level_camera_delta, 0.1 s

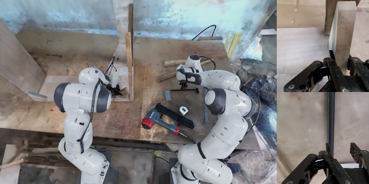R 389 1053 739, 0 100 0, 4 0 -100, 43. L -134 1047 659, 57 82 0, 1 0 -100, 23. Camera 1141, 1 84 54, 100 -1 0

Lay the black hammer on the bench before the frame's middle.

R530500506500500500500 L500500500500500500478
